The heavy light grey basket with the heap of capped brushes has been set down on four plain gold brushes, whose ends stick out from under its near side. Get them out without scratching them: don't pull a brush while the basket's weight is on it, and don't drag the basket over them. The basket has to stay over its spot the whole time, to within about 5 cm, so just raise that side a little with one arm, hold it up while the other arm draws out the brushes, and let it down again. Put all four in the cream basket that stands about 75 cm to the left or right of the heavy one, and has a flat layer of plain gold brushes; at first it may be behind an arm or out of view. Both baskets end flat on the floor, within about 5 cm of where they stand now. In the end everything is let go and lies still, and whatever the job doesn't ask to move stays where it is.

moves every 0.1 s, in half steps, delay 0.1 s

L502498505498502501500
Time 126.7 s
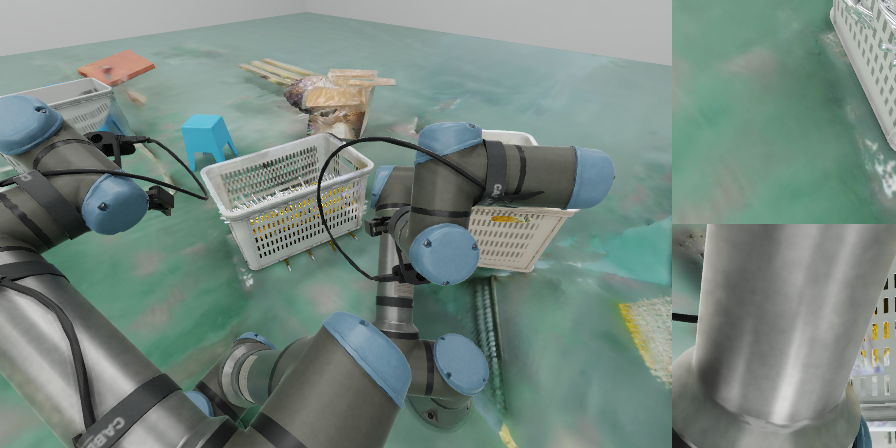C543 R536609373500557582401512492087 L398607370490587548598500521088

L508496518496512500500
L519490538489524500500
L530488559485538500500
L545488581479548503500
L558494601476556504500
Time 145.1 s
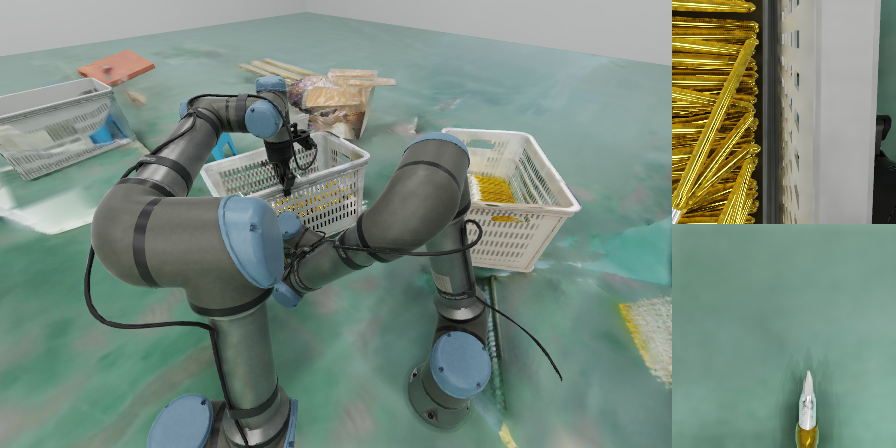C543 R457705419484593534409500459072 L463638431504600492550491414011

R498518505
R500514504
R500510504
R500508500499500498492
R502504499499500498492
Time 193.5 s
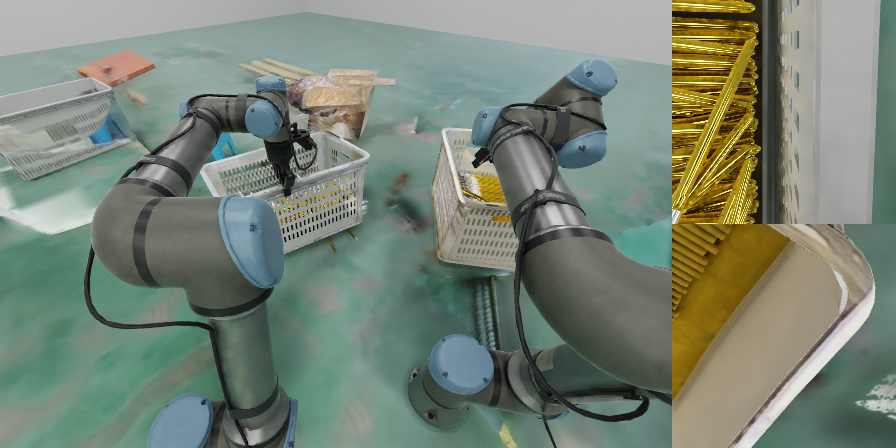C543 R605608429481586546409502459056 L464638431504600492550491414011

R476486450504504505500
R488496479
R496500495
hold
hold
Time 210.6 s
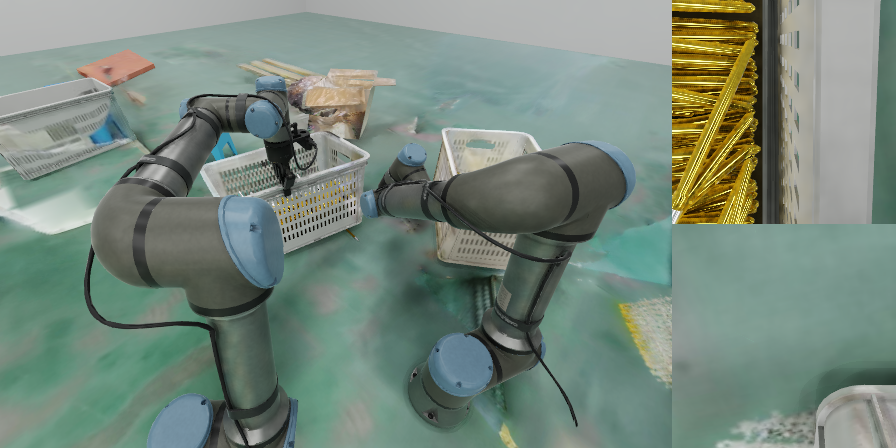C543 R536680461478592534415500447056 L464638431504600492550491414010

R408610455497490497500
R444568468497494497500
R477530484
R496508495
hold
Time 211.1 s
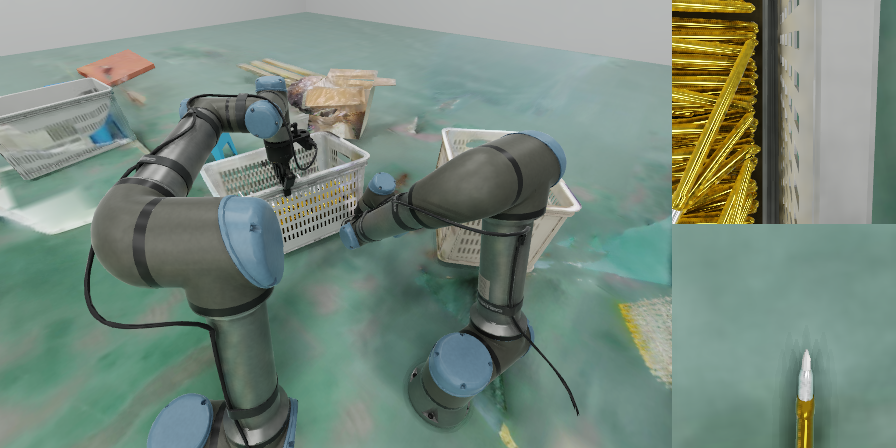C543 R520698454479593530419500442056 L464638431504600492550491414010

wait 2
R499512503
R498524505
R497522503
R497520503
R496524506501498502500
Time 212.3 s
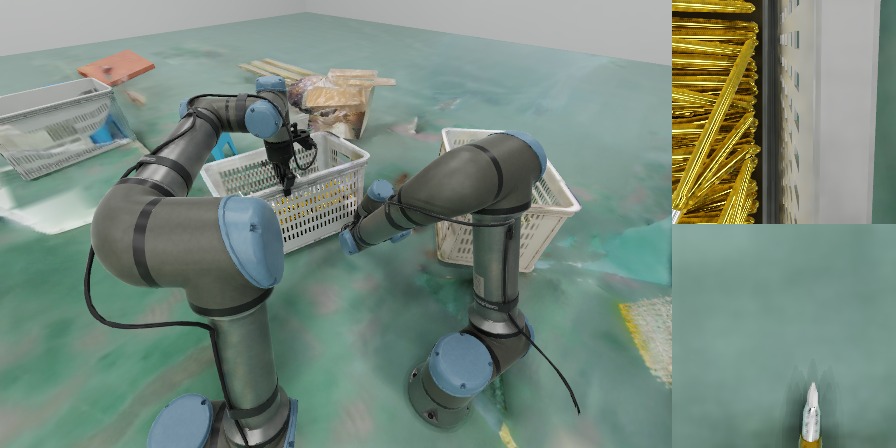C543 R519706455478593530419500441056 L464638431504600492550491414010

R495510504502500499491
R497506503502500499491
R498504501500500500479
R500504500498500501488
R499500498500500500475
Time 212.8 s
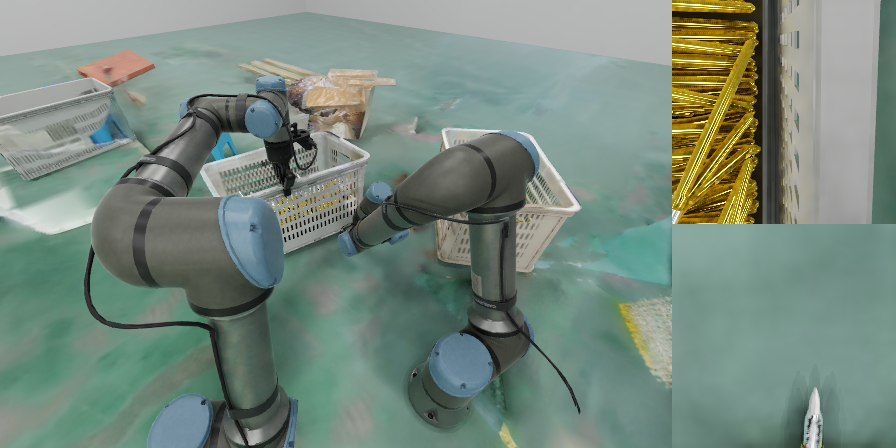C543 R519708456478593530419500441042 L464638431504600492550491414010

R502500499500500500486
R501500497500500500464
R502498499500500500473
R499500498500500500478
R502494499500500500491
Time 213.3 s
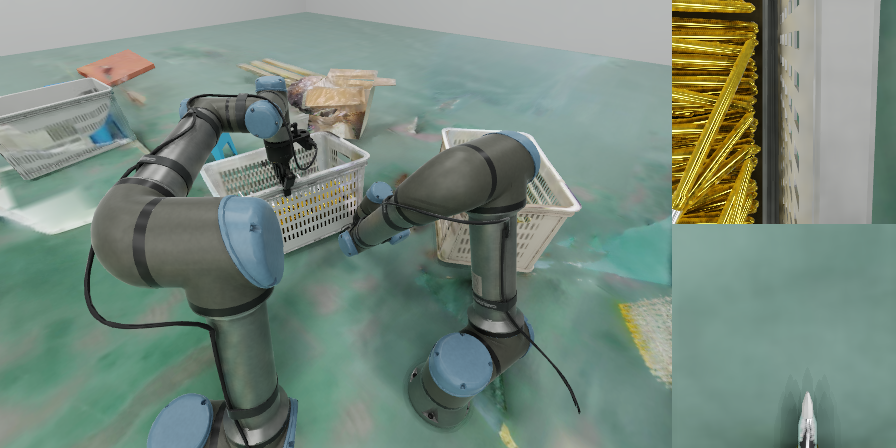C543 R519708456478593530419500441009 L464638431504600492550491414010

R504492494500500500491
R510488487500500500491
R513488481
R516490477
R516490477
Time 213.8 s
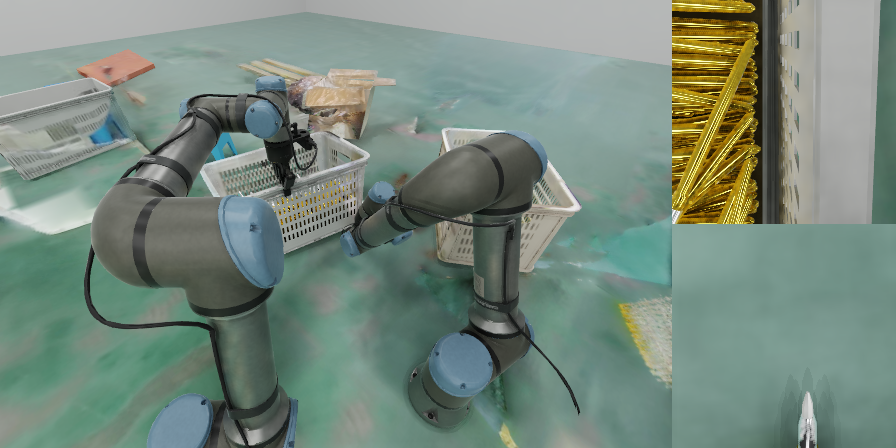C543 R521706453478593530419500442009 L464638431504600492550491414010

R518492477
R517494475
R519496474
R514498478
R514496478
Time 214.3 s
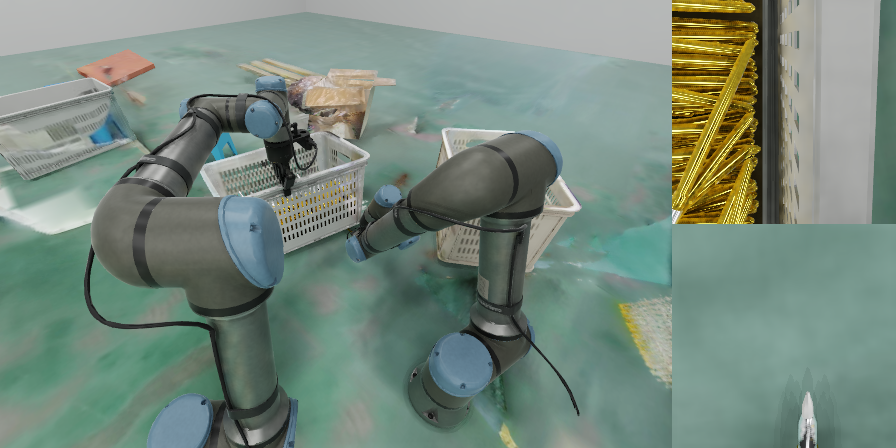C543 R525706447478593530419500442009 L464638431504600492550491414010

R516496477
R519496474
R516498477
R514498478
R516496477
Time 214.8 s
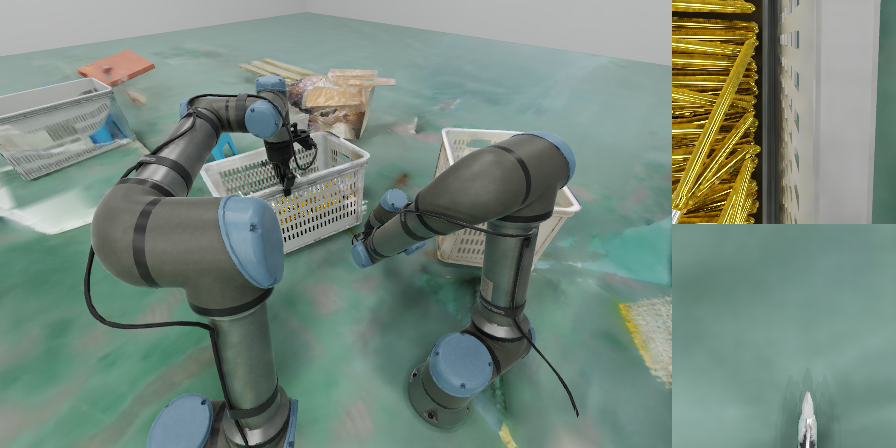C543 R529705442478593530419500442009 L464638431504600492550491414010

R517496475
R516496477
R513496481500502500491
R512496484500506500491
R512496484500508500491
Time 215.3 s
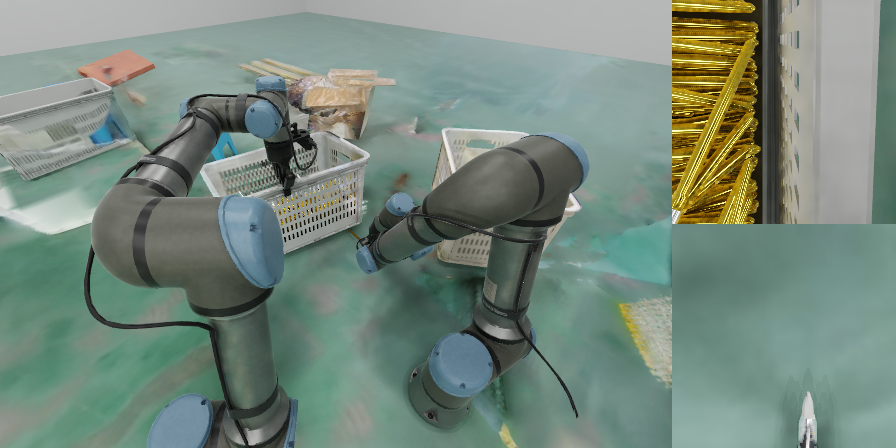C543 R533705437479593530418500442009 L464638431504600492550491414010

R510496487500506500491
R511488484501510502491
R512484482500514500491
R511486484500514500491
R510484487502512499491
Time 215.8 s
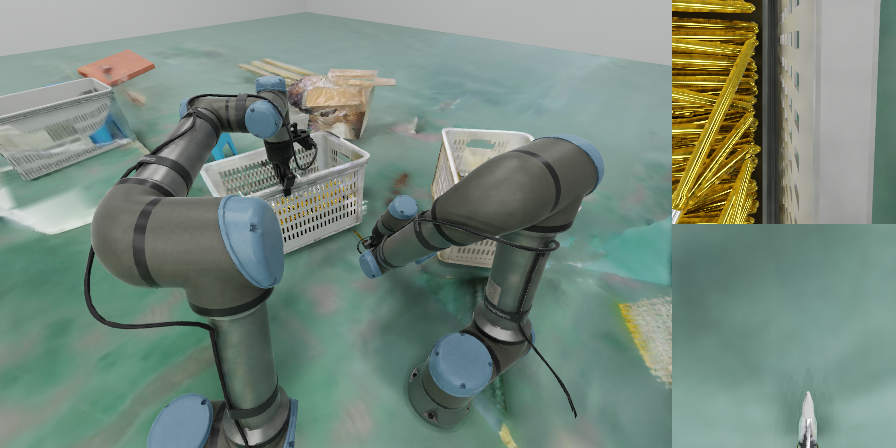C543 R535703433481593532414500449009 L464638431504600492550491414010

R511480486502512499491
R512474484500512500491
R507482490500508500491
R502492495
hold
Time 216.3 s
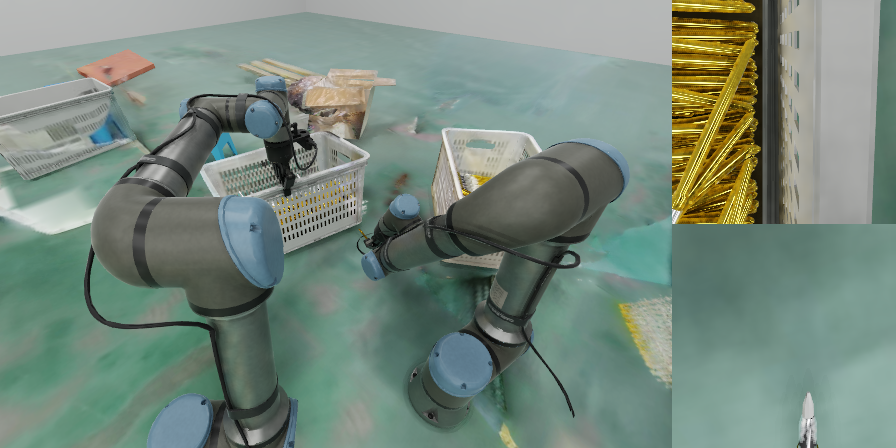C543 R537699431484593533410500456009 L464638431504600492550491414010

hold
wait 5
R505490507
R519462524502502504491
R544418546504504505491
R572372560508508508491
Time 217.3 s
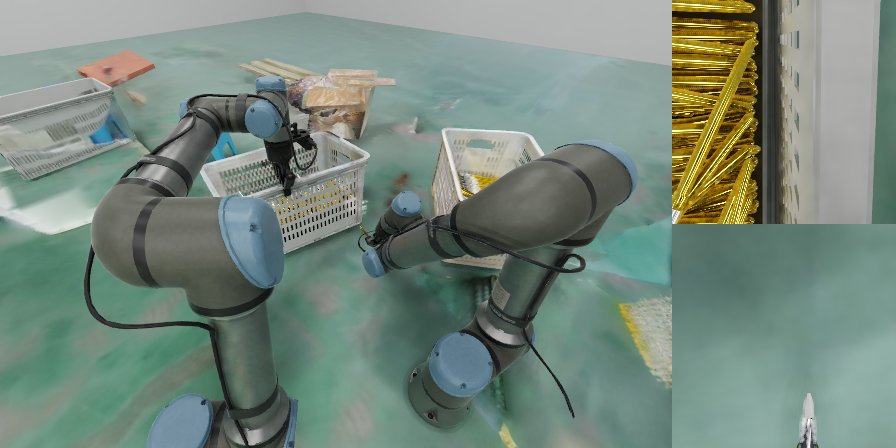C543 R540695433483592534410500457009 L464638431504600492550491414010

R599334561510510507491
R623306551511512506491
R640286530513512505491
R645282501515510504491
R640290475515510504491
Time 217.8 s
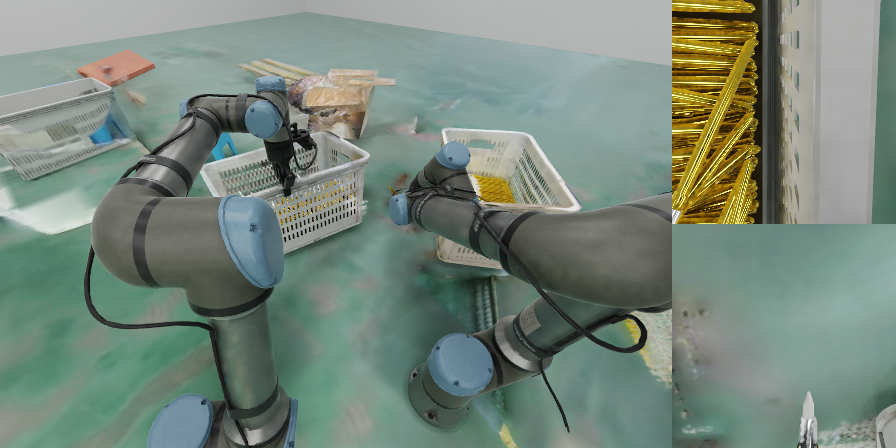C543 R565655444483588544406499465009 L464638431504600492550491414010

R621316457514508502491
R595354453511508500491
R558408463506504499491
R525458482
R505490496
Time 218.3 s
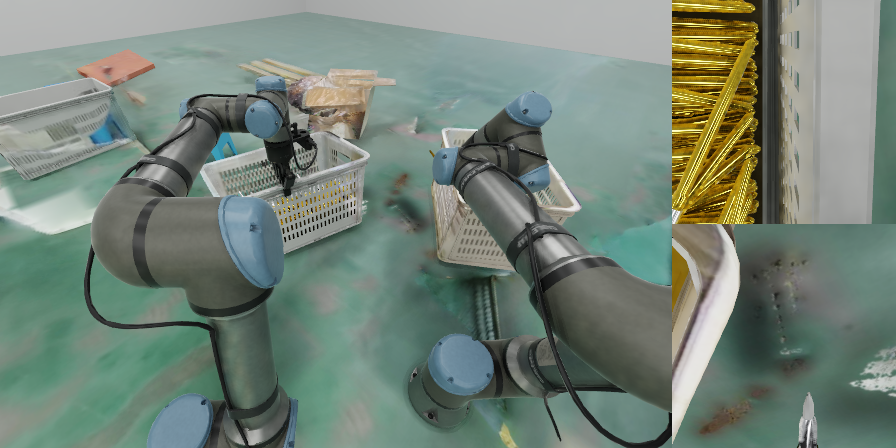C543 R587621436485584552405501470009 L464638431504600492550491414010

hold
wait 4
R516500512497500499491
R559498539491500495491
R619500572484498489491
R673510590477496488491
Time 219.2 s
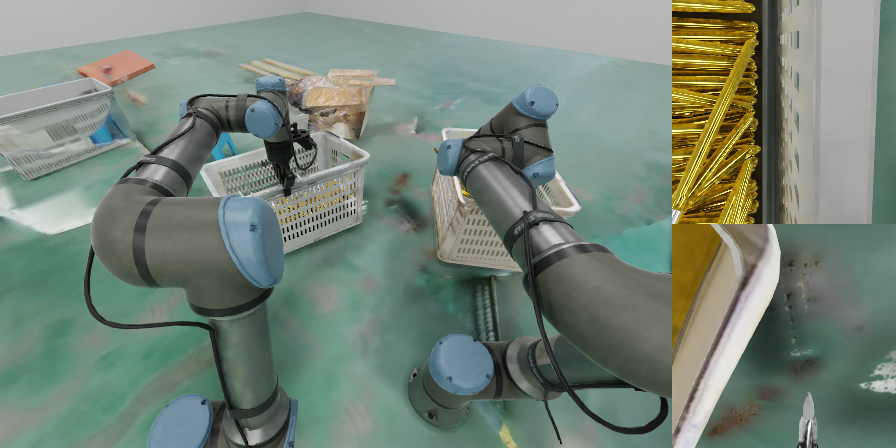C543 R594620440486586549405502470009 L464638431504600492550491414010

R699524585476494491491
R692532564481496496491
R636530536487498499491
R565516513
R516506502
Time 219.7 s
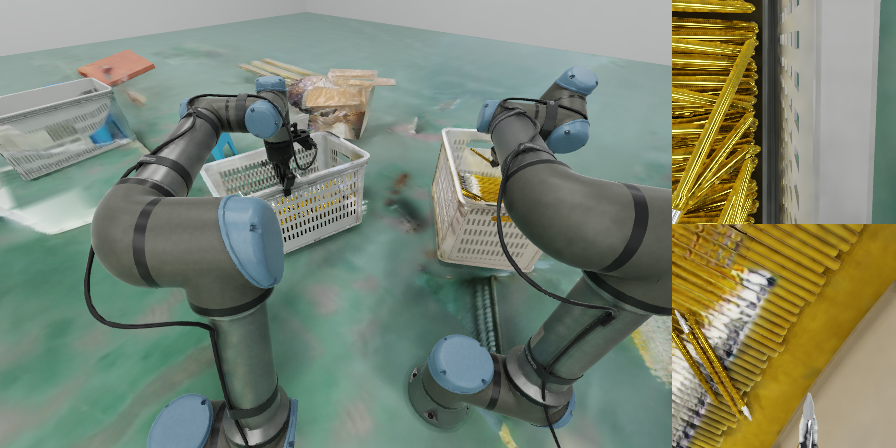C543 R631625455489593536406502467009 L464638431504600492550491414010

hold
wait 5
R505518517499494498491
R520570555494482496491
R538646601489468494491
R547710626483458492491
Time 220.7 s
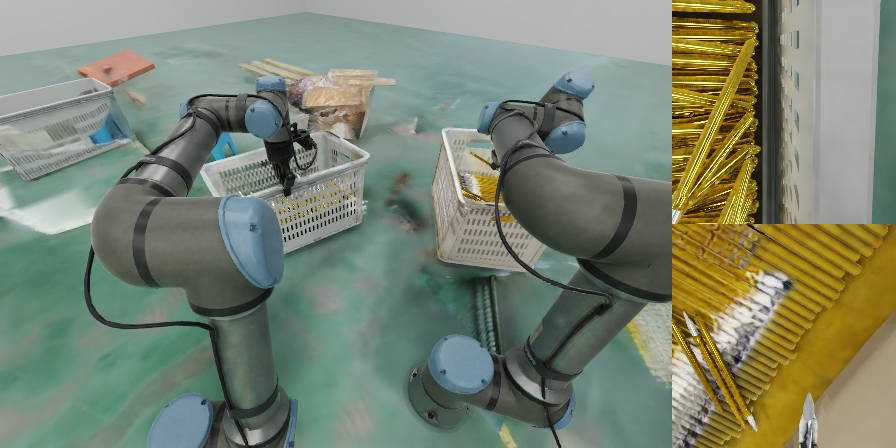C543 R634633460488594532408502460009 L464638431504600492550491414010

R547740621483454492491
R538726597487458495491
R525664561490470498491
R511578526496486500491
R503520507
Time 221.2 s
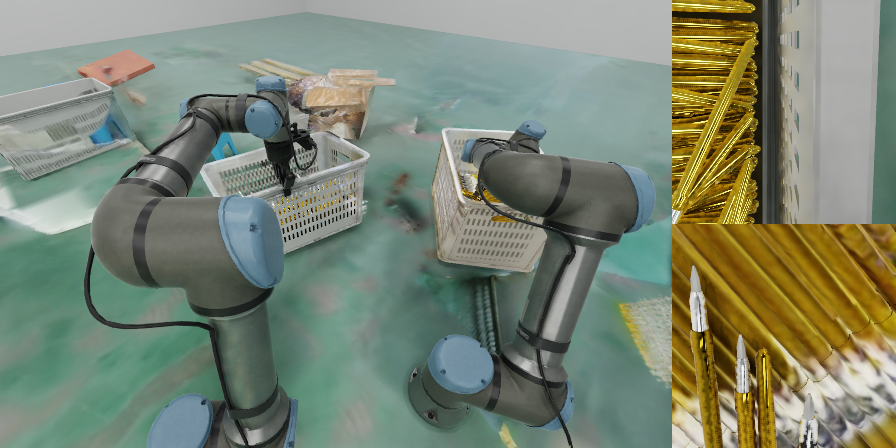C543 R643677482484597518424500435009 L464638431504600492550491414010

hold
hold
hold
R500502500500500500540 L500502500
R500504500500500500540 L503506497503500501490
R500496500500500500540 L505512491505500502490
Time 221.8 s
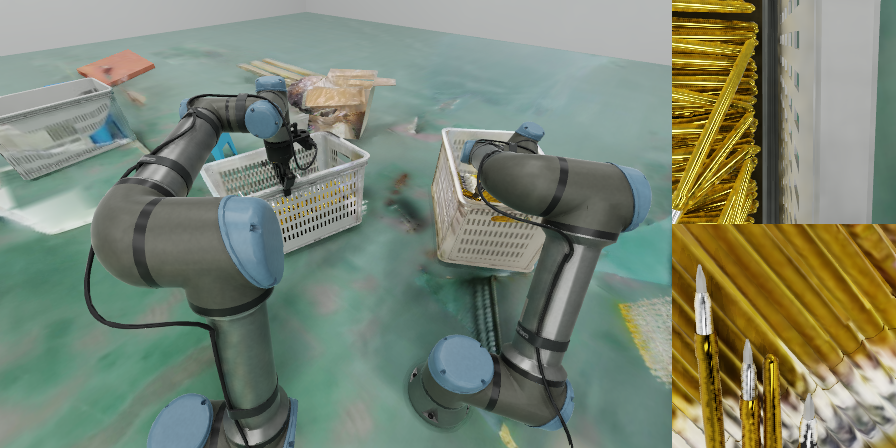C543 R643678482484597518425500434014 L464638431504600492550491414011

R500488500500500500537 L508518488508500503490
R499478498500500500525 L509520485509500505490
R500468500500500500513 L511520484509500505490
R500466500 L509520485507500506490
R501464502 L509518485506500504490
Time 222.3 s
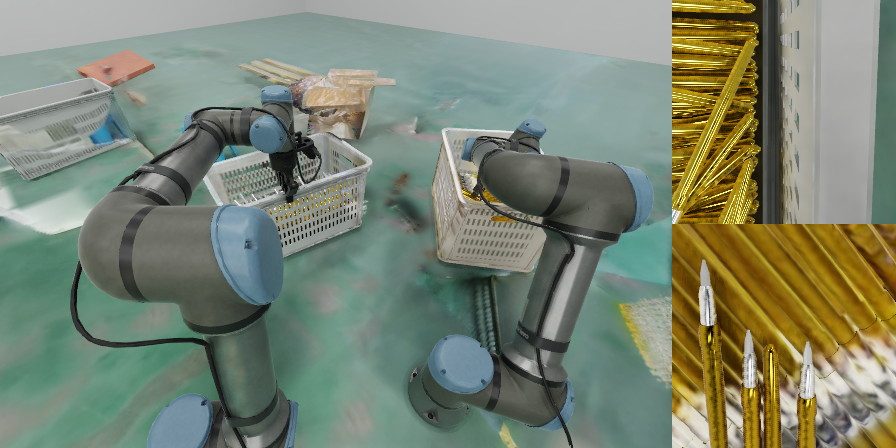C543 R643675482484597518425500434056 L465642427501600498550497414010

R500466500 L508514488506500504490
R500464500 L507512490
R500466500 L504508494
R500466500 L505506496503500501490
R500466500 L503504497
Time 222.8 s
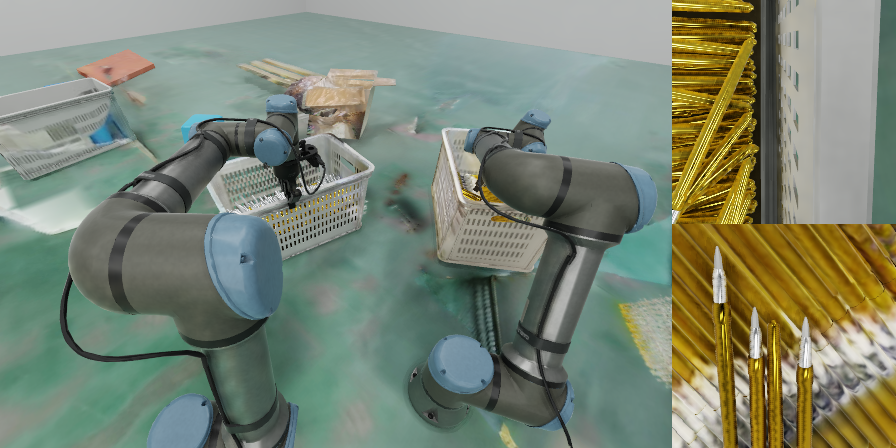C543 R643668482484597518425499434056 L467645425499600501550501413011

R500466500
R500466500 L500498500503500501540
R500466500 L500498500503500501540
R500466500 L500498500503500501540
R500466500 L502500499500500500534
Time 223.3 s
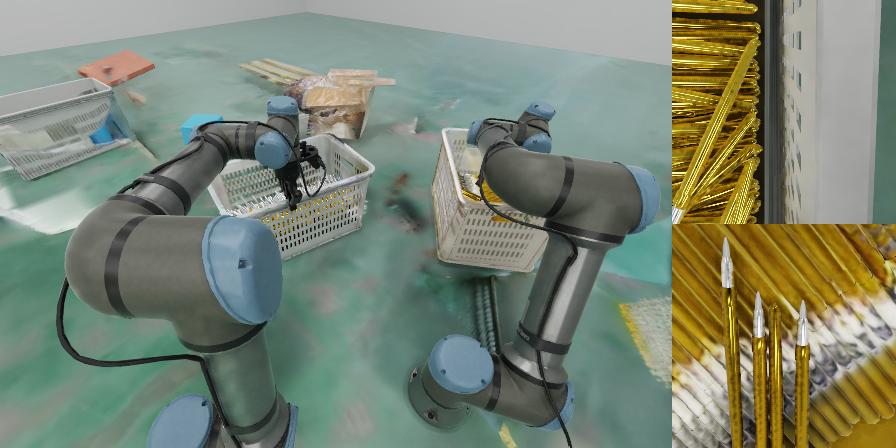C543 R643661482484597518425499434056 L467645425498600503550503414030

R500466500 L502492499500500500520
R500464500 L502486499500500500507
R500466500 L501478497
R500466500 L501472497
R500466500 L500468500
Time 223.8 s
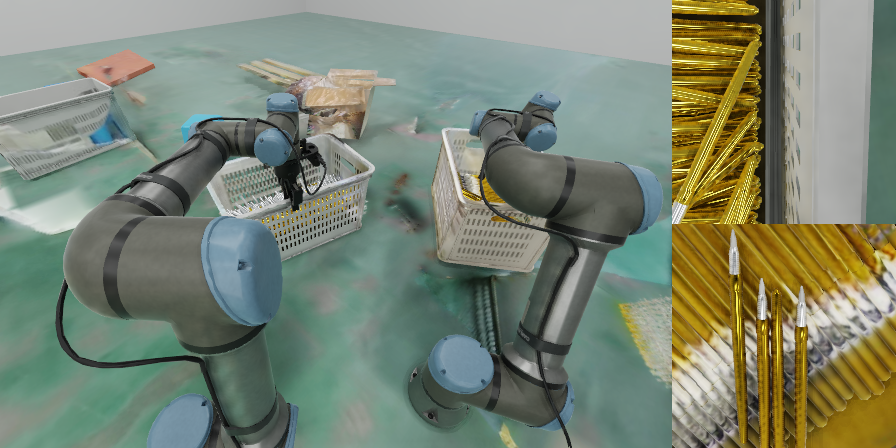C543 R643654482484597518425499434056 L467643425498600503550503414057

R500466500 L500468500
R500466500 L500470500
R500466500 L501470497
R499464498 L502470499
R499466498 L502470499
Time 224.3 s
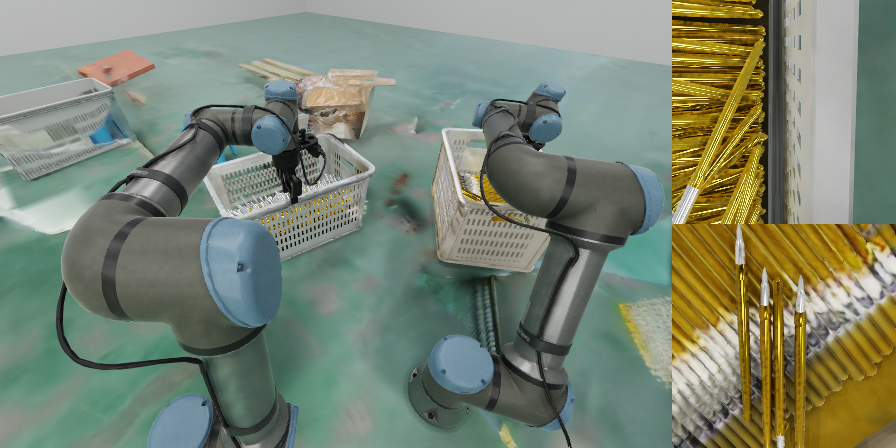C543 R643647482484597518425499434056 L467636425498600503550503414057

R500466500 L500470500
R500466500 L500472500
R500478500 L500484500
R499490498 L500494500
hold
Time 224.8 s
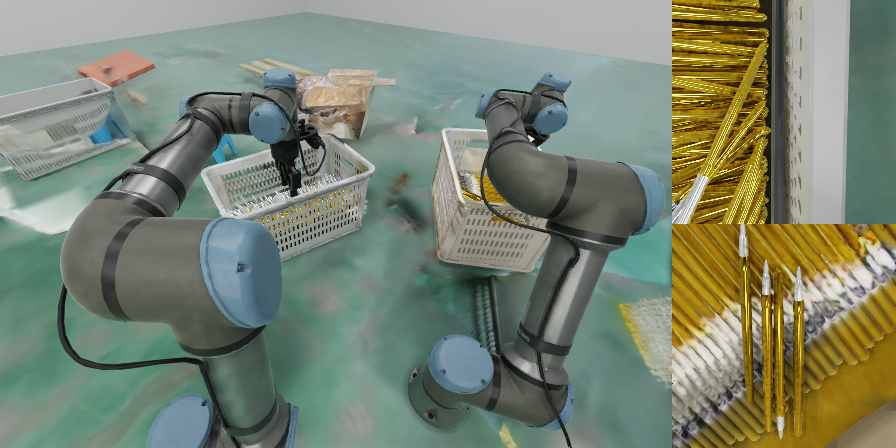C543 R643641482484597518425500434056 L467630425498600503550504414057

hold
hold
hold
hold
hold
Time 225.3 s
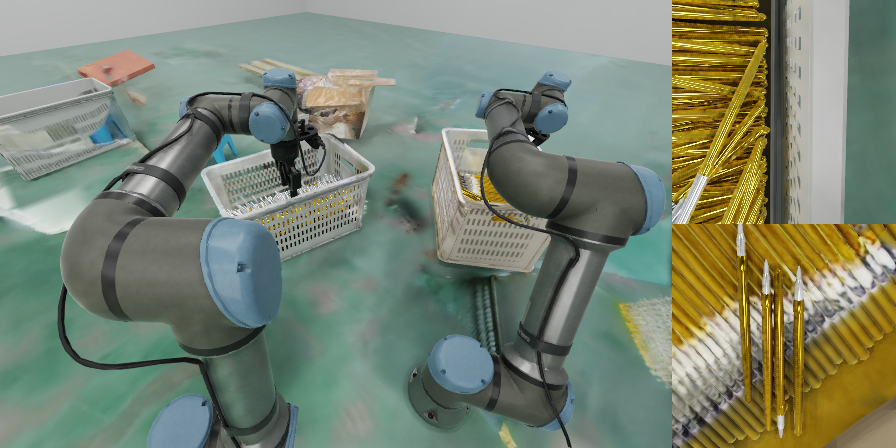C543 R643641482484597518425500434056 L467630425498600503550503414057

hold
hold
hold
hold
hold
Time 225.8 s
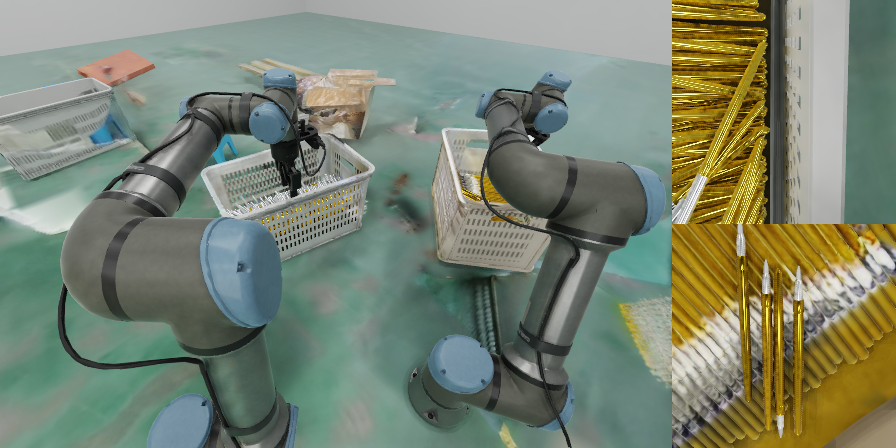C543 R643641482484597518425500434056 L467630425498600503550503414057

hold
hold
hold
hold
hold
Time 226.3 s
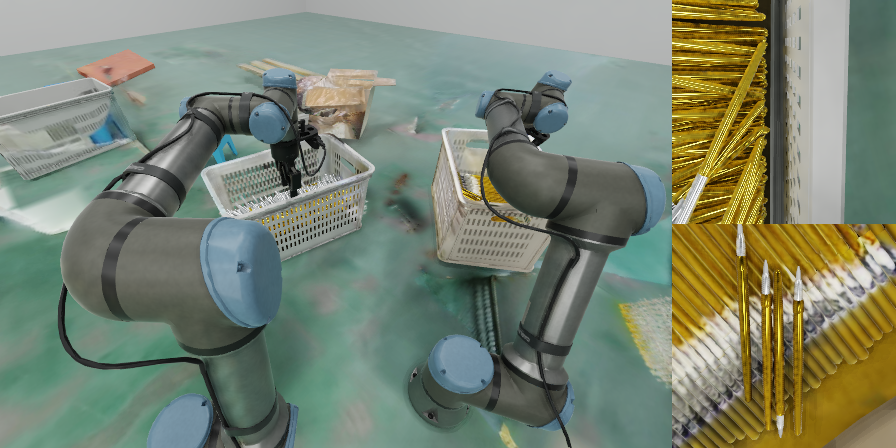C543 R643641482484597518425500434056 L467630425498600503550503414057

done
